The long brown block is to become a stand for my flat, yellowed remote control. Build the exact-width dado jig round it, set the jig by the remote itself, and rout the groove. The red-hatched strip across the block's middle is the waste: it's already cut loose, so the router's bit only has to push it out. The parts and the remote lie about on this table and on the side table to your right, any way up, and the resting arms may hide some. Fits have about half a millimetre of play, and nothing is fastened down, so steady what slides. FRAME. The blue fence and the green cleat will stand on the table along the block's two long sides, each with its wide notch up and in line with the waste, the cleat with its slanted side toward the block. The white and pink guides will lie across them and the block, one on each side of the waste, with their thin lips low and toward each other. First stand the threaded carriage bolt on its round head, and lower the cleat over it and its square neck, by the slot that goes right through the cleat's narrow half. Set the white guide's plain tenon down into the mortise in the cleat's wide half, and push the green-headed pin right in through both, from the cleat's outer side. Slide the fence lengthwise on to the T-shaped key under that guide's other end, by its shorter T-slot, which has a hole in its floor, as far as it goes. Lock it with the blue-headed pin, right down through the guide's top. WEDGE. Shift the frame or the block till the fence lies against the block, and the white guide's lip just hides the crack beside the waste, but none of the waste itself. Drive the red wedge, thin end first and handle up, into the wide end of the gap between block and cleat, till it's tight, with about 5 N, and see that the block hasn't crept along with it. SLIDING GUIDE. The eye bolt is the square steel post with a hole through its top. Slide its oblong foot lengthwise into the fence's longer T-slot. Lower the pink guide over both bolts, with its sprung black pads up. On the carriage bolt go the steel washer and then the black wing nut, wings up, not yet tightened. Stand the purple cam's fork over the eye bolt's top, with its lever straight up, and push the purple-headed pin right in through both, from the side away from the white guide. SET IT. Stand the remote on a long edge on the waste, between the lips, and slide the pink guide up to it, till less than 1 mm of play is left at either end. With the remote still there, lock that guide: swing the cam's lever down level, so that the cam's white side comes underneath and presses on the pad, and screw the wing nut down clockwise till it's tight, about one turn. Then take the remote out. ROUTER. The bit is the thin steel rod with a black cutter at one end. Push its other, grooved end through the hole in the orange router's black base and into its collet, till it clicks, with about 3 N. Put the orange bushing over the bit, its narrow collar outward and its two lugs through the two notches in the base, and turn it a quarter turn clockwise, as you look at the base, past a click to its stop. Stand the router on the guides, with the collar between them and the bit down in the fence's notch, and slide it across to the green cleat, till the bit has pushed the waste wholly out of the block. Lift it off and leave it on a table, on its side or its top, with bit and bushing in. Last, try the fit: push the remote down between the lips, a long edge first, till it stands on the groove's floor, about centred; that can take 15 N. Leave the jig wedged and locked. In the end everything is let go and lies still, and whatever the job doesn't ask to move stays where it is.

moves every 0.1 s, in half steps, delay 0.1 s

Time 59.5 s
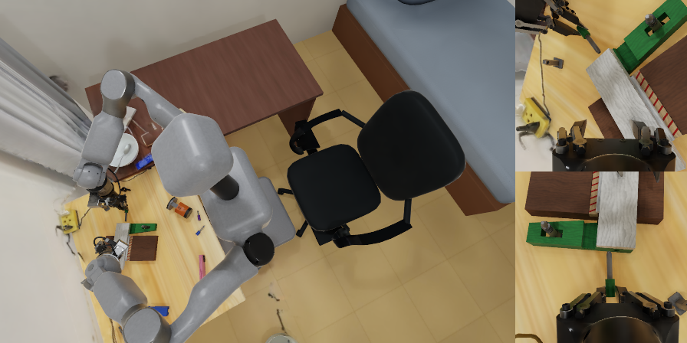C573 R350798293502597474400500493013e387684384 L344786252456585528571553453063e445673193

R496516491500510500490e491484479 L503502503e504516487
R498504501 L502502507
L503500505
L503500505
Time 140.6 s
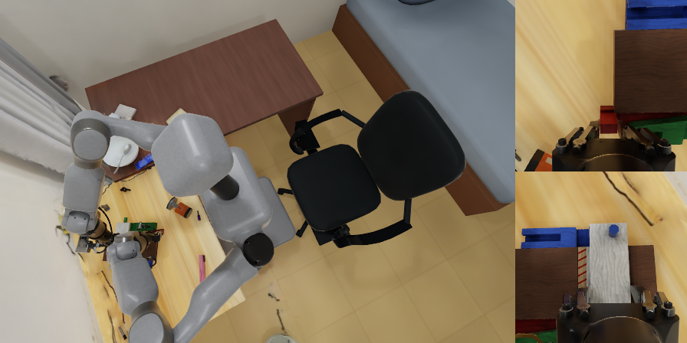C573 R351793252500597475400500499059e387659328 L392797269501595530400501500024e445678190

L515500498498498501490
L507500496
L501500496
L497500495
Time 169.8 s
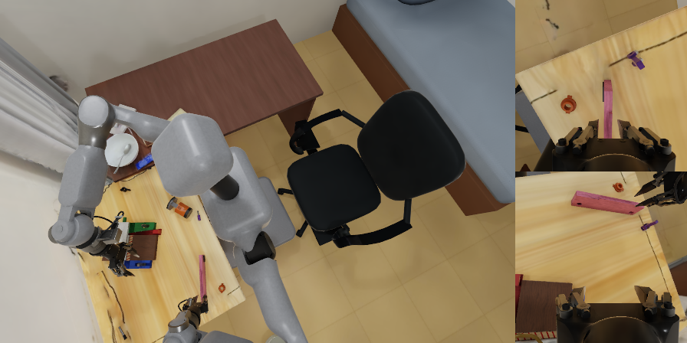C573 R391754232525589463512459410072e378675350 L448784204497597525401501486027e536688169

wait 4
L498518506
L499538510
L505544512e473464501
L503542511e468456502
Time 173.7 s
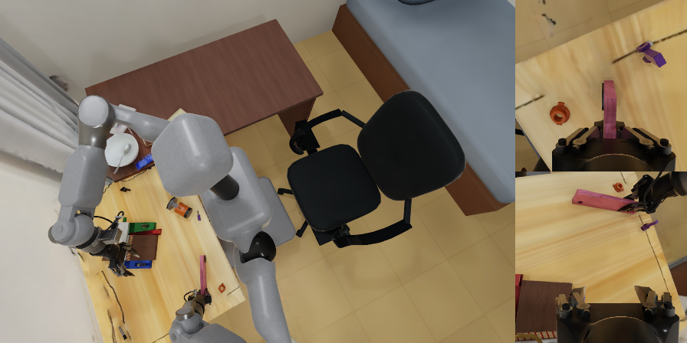C573 R391754232525589463512459410072e378675350 L448799208498597526401501487013e522675169

L495446505505494497490e510468517
L475440510511480491490e482462512
L459438513517468484490
L434448519522458479490
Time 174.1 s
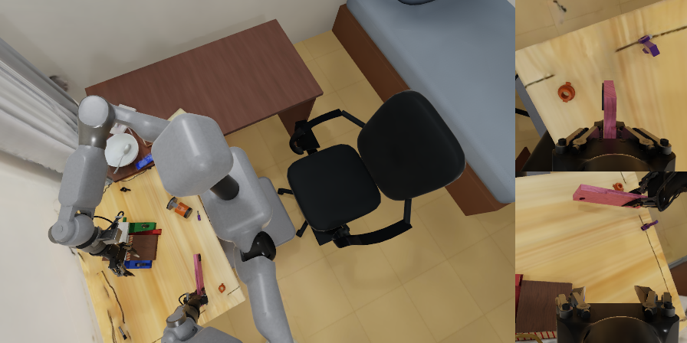C573 R391754232525589463512459410072e378675351 L445787212501593536404511474013e519671171

L424458527525454476490
R504502509491510504500 L419466529526452474490
R508502517479520507500 L419470531528452475490
R515504529475528510500 L416474533528452475490
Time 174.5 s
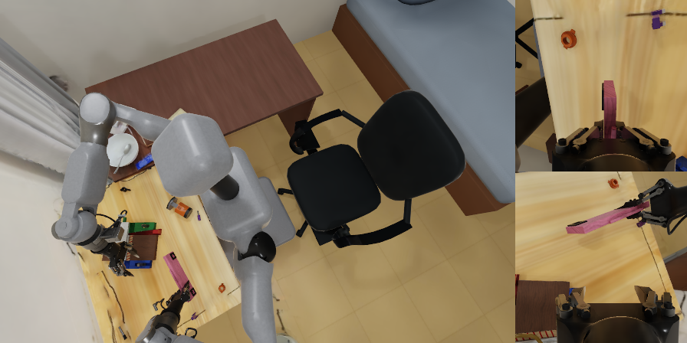C573 R390754233519586453505452413072e379677358 L429779219502584555423536447013e505669170

R521506531470532510500 L412474534528452475490
R525506530468532510500 L404470538526452474490e420492511
R525510528471532508500 L401468541525454476490e418484519
R523516513477526508500 L421472532517468482490
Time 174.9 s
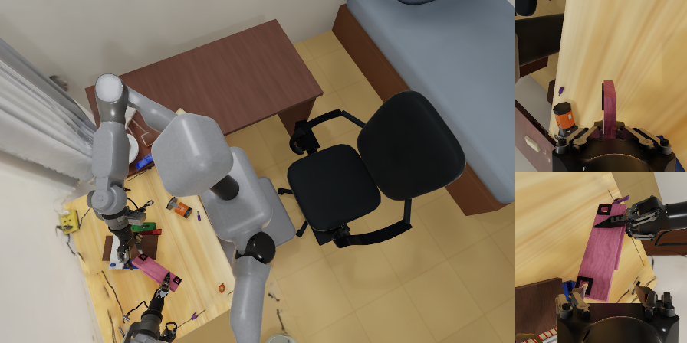C573 R391754237497573432489432427072e383682375 L410772228493570571455561435013e491669171

R520522502482518505500 L439478525511480489490
R513516499491508502500 L465484515505492495490e466482519
R507510504 L490494506e481482516
hold
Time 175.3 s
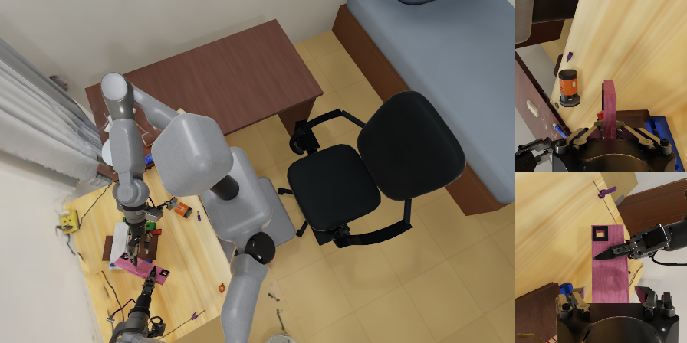C573 R394756237490568427485427434072e384686379 L402769231491567574464567435013e483667174

hold
L498496501
L498496501
L498496501
L498496501
L498496501
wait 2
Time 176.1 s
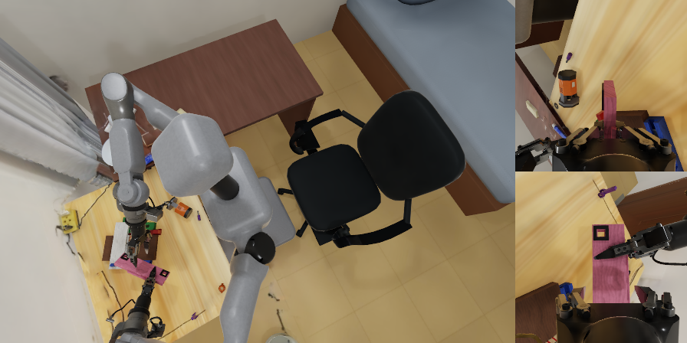C573 R394756237490568427485427434072e383686379 L402769231491567573464567435013e483666174

hold
R500512485
R498526468
R496532468
R495528474
R495518482
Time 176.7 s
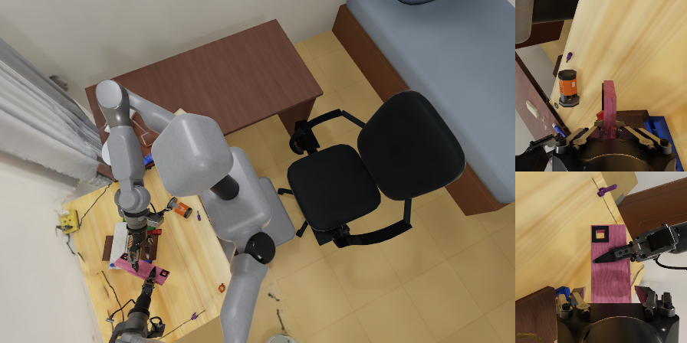C573 R394761231490567427485426434072e380687372 L402769231491567573464567435013e483666174

R496510491
R497504497
Re500492494
Re500492494
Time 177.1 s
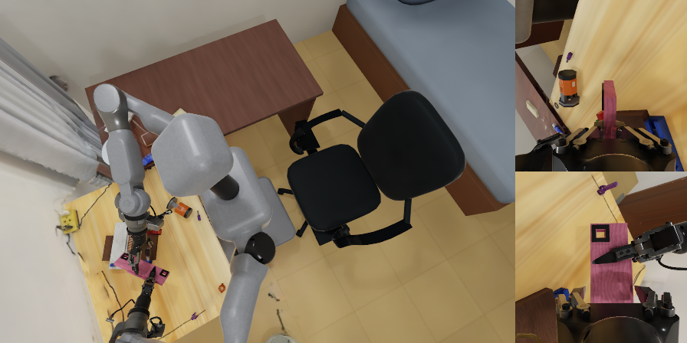C573 R393763230490568427485426434072e379687370 L402769231491567573464567435013e483666174

hold
hold
hold
R501500498500500500460
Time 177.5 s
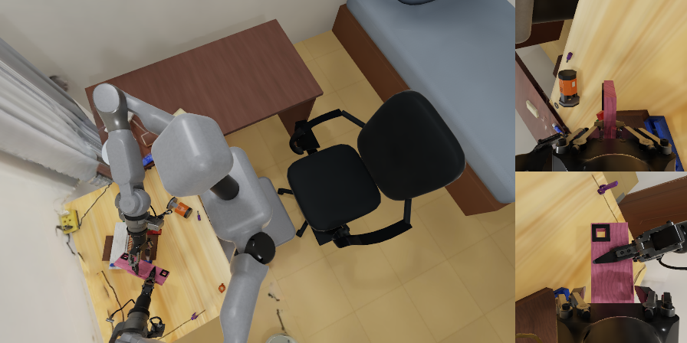C573 R393763230490568427485426434072e379686370 L402769231491567573464567435013e483666174

R501500498500500500460
R500500500500502500460
R499502502502502501460
R499502502502500501460
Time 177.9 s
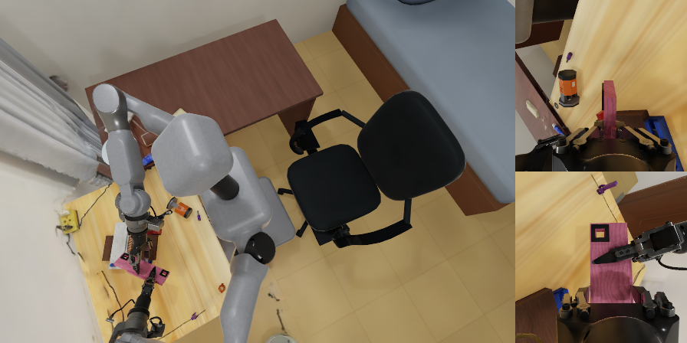C573 R393763230489568427485426434059e379686369 L402769231491567573464567435013e482666174

R500502500501500498460
hold
hold
hold
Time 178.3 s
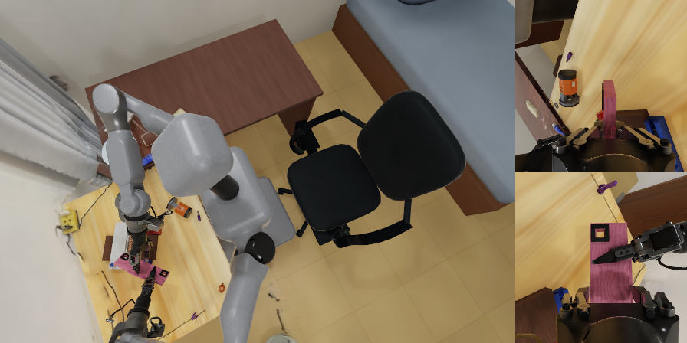C573 R393763230489568427485426434059e379686369 L402769231491567573464566435013e482666174

hold
L502500501500500500514
L501500502500500500507
hold
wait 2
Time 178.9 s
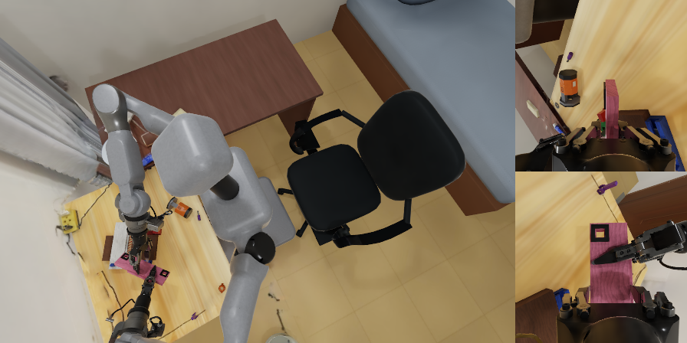C573 R393763230490568427484427434059e379686369 L402769231491567573464566435020e483665175

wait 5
R499508510 L503492490
R497518520 L503482482
R495530532520508489490 L502474471e498468520
R493538542539516478490 L501470465e494460528
R480522536542524476490 L501470461
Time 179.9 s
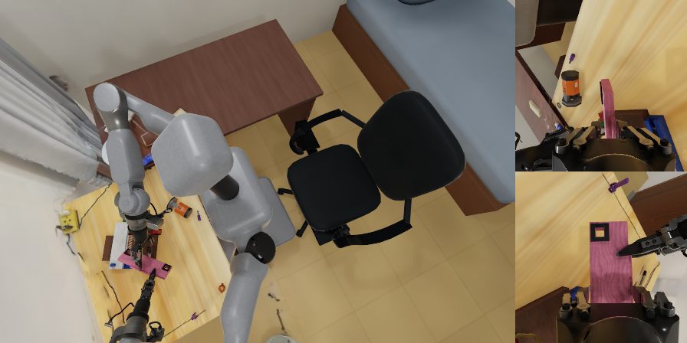C573 R393768236492576435477435427059e379685369 L403765228492567574464567435020e483662176

R470514533542532474490 L500468463
R466504526534540474490e501450444 L501468459498498501500e505472520
R461500522529546477490e508450450 L500464454499496504500e506468522
R456502525524552480490 L487484442492476512500
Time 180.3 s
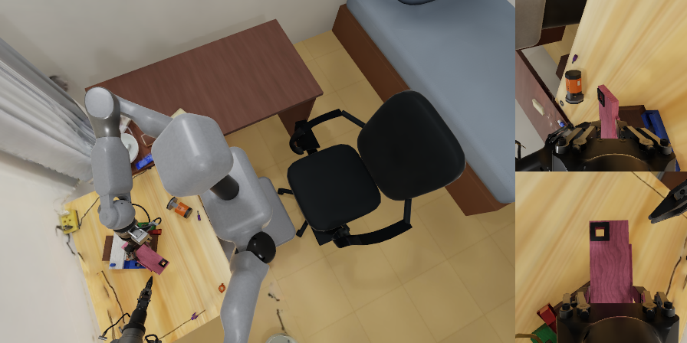C573 R388772244497594465443469424059e380675358 L404757220490567574463567435020e488657179

R459500522518554480490 L475502433486456521500
R464500519512554480490e534420466 L478522446487450525500e598494492
R458498517508554486490e549398458 L473538461488450528500e586506491
R452502522508556488490 L481542470491460518500
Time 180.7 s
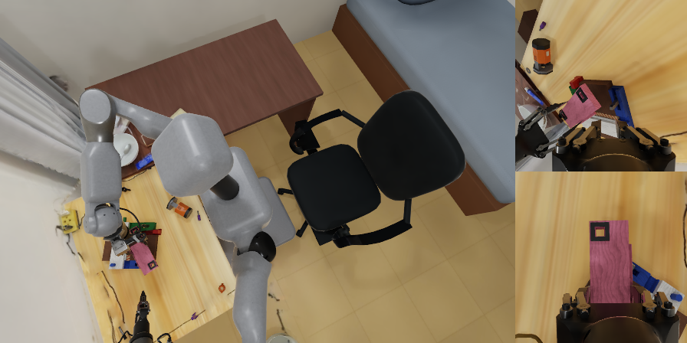C573 R383772248500597474417486446059e383666352 L397760208458569558476554419020e500655179

R452508522506558487490 L482534474494470515500
R459526522502556486490e523466477 L488518484497484510500
R464540519497554487490e505492491 L504508499
R479540515496534491490
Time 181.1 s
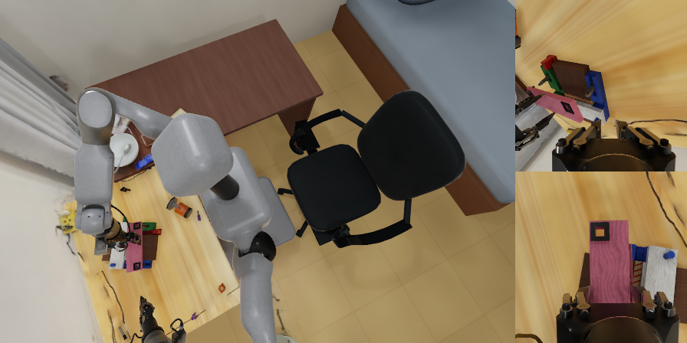C573 R374777252501597475400498490059e389655346 L393766203442567547487549414020e507658176

R492534508497516495490
R499518502499506498490e507490481
R502508501e512482478
hold
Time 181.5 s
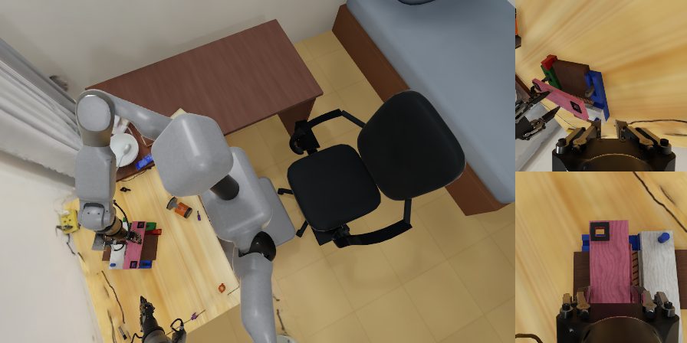C573 R373781253501597474400500497059e389656345 L394766203442567547487549414020e508659176

hold
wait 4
R500506500508500500490
R498512501514500502490
R498514499516500502490e528470423
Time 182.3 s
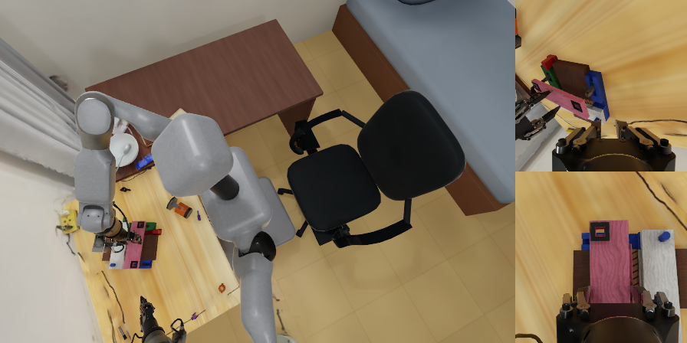C573 R373782253501597478400500497059e390654341 L394766203442567547487549414020e508659176

R500514500516500500490e537466413
R494506500512500503490
R491500502
R495500503
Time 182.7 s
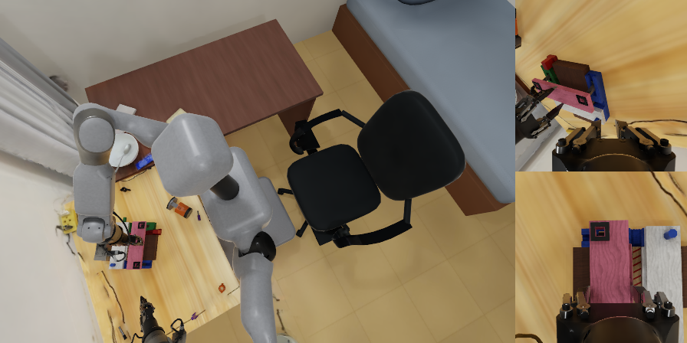C573 R373784253501599486400500497059e394650328 L394766203442567547487549414020e508659176

hold
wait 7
R502500499499500498490
Re514488485
Re515488483
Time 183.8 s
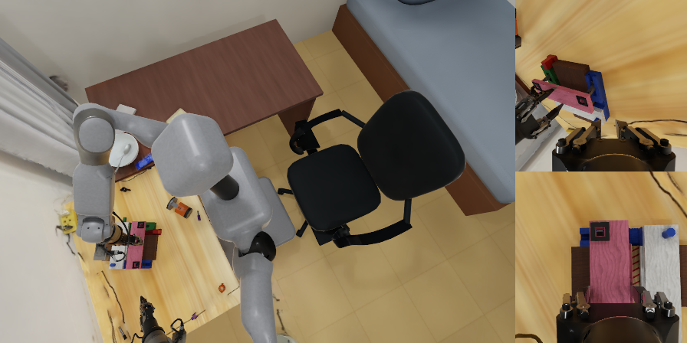C573 R373784253501599486400501497059e394650328 L394766203442567547487549414020e508659176

hold
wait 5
R500502500
R499506502
R499508502e511494482
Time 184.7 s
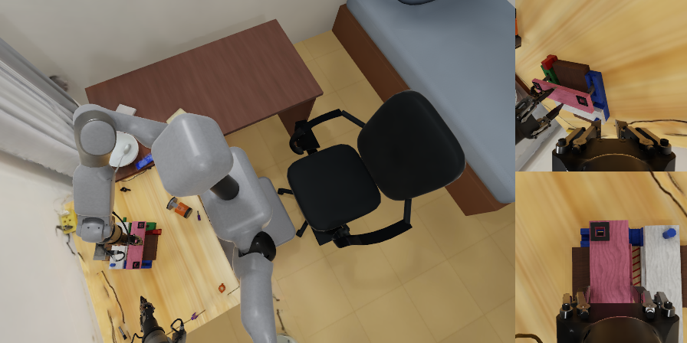C573 R373784253501599486400501497059e396648326 L394766203442567547487549414020e508659176

R499508502e512492478
R499506502
R500506500
R500504500
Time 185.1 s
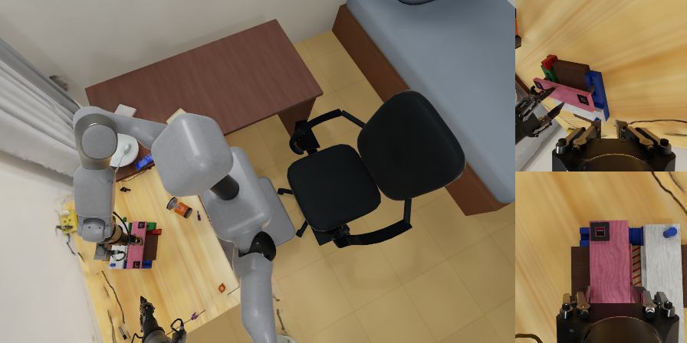C573 R373786253501599486400501497059e397648324 L394766203442567547487549414020e508659176

R500504500
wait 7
R500508500
R500516500
R501520502
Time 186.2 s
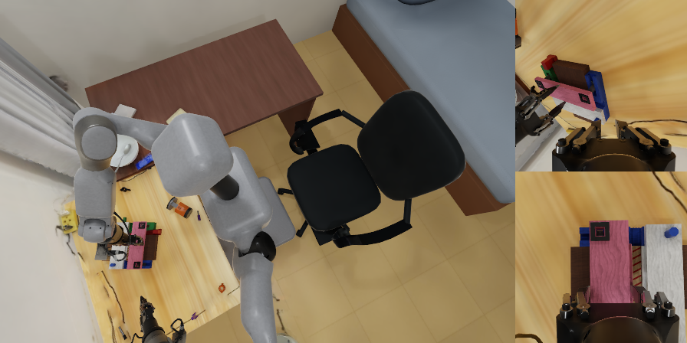C573 R373788253501599486400501497059e397649323 L394766203442567547487549414020e508659176

R499520502
R500520500
R500520500499500502490
R499514502
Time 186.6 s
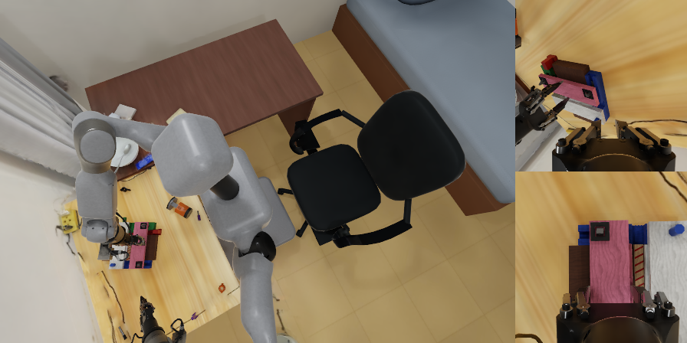C573 R373791253501599486400500497059e395650322 L394766203442567547487549414020e508659176

R501508502
R502504501
hold
R502502501
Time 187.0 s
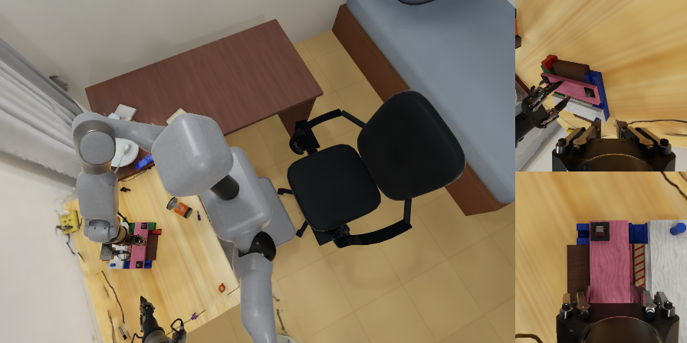C573 R373793253500599485400500497059e395651321 L394766203442567547487549414020e508659176

R501504502
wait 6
R500500500500500500514
R500500500500500500506
hold
hold
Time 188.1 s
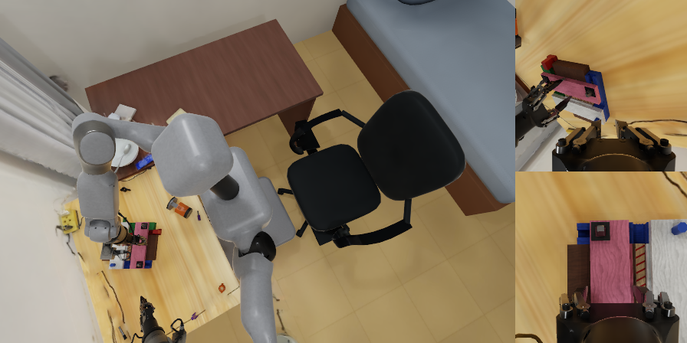C573 R373793253500599485400500497065e395651321 L394766203442567547487549414020e508659176

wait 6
R499488502
R501476504
R502460509
R503452511
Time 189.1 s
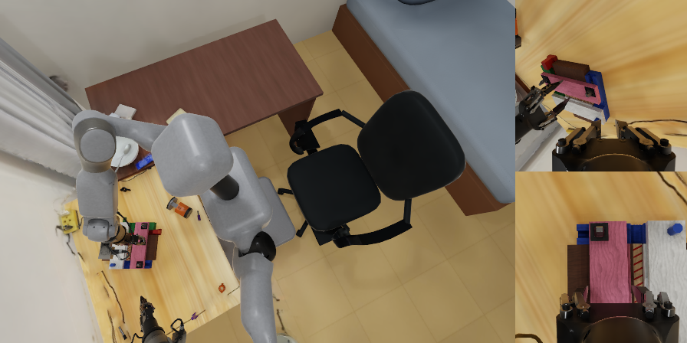C573 R373789254500599485400500497065e397648325 L394766203442567547487549414020e508659176

R509450542502506499500
R519454572504510499500
R528470599504512499500e552448552
R532482611506510500500e559450550
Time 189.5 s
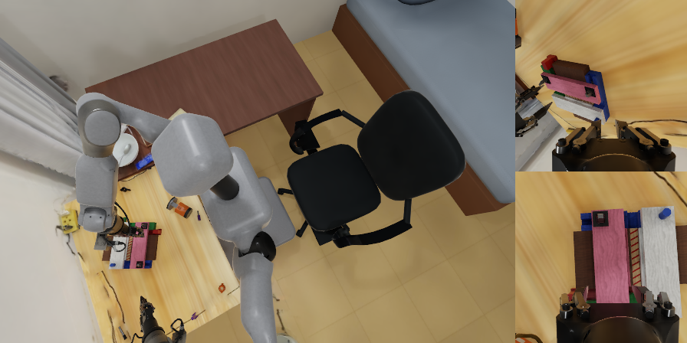C573 R374780264499599487400500502065e402642333 L394766203442567547487549414020e508659176

R533492621507510498500
R534496617505512497500
R534502615505512497500e554468544
R535502614504510499500e562466530
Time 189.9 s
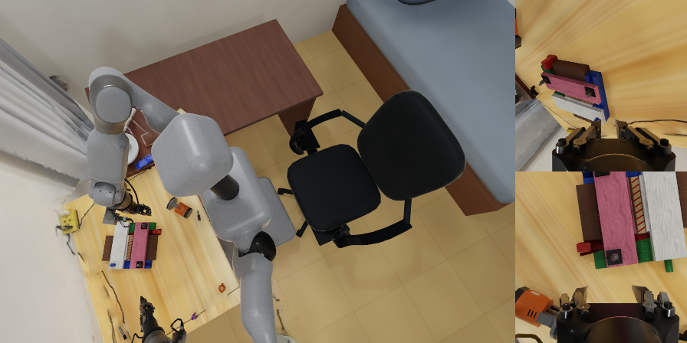C573 R381778290499600490401501511065e413634347 L394766203442567547487549414020e508659176

R533504619506510500500
R536508618505512497500
R537510614505512497500
R535512614505512497500e549484524
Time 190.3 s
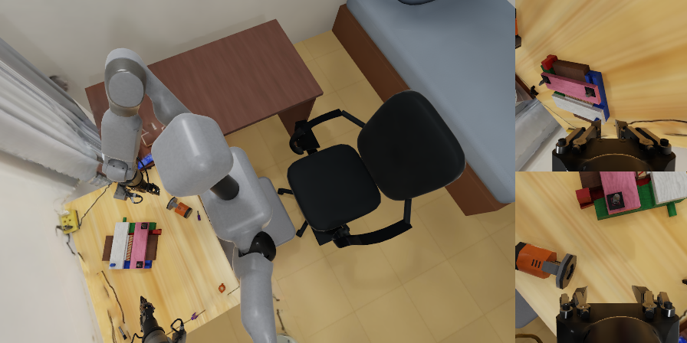C573 R386779311499600494402500518065e422630354 L394766203442567547487549414020e508659176

R533516611504512499500e546484513
R534518615507512498500
R536528610505514497500
R533536607503514497500
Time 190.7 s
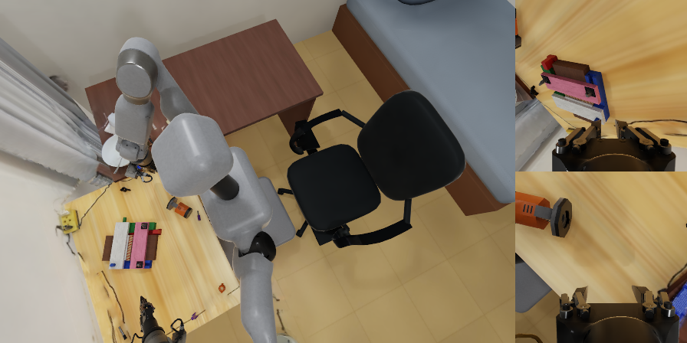C573 R393784338499600498404500527065e429629361 L394766203442567547487549414020e508659176

R527544576502512499500
R516548546502510499500
R511530520
R505508505
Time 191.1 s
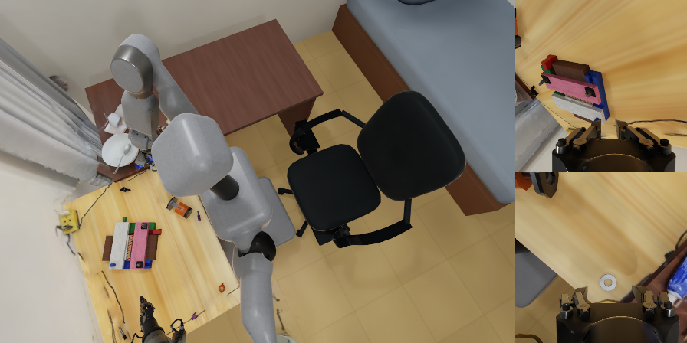C573 R396791349500600500405500532065e426631365 L394766203442567547487549414020e508659176

hold
hold
hold
R500510500500500500479
R498520499500500500479
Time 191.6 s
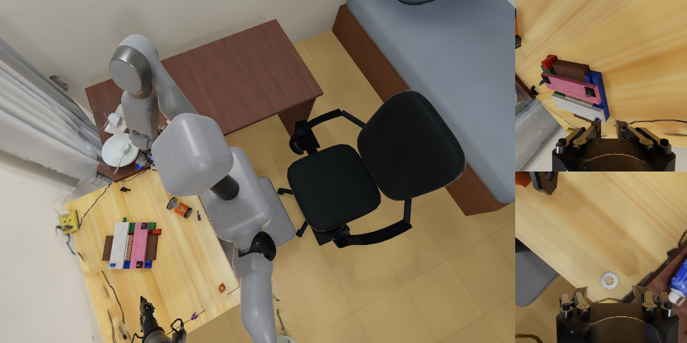C573 R396792349500600500405500533058e424633366 L394766203442567547487549414020e508659176

R501526498500500500486
R501524498
R502528499
R500530500
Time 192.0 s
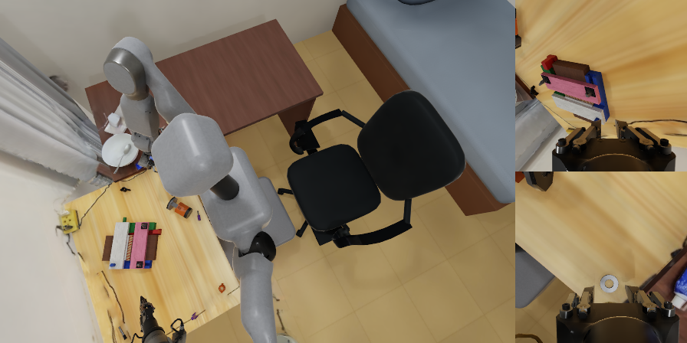C573 R396798349500600500405500532044e418636367 L394766203442567547487549414020e508659176

R500522500
R500514500
R500508500
R501502498
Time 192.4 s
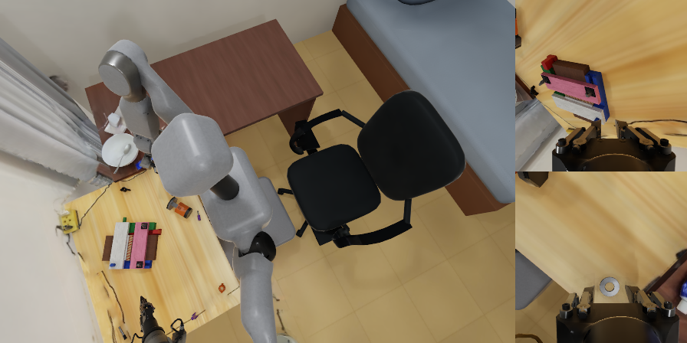C573 R396801349500600500405500533044e414638368 L394766203442567547487549414020e508659176

hold
hold
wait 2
R500502500500500500460
R500502500500500500460
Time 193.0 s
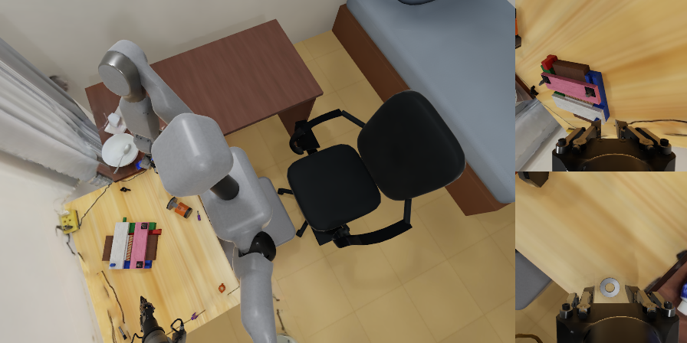C573 R396801349500600500405500532032e414639368 L394766203442567547487549414020e508659176

R502500501500500500469
R500498500500500500472
R500498500500500500472
R500500500500500500472
R502500501
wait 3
R500486500
R500472500
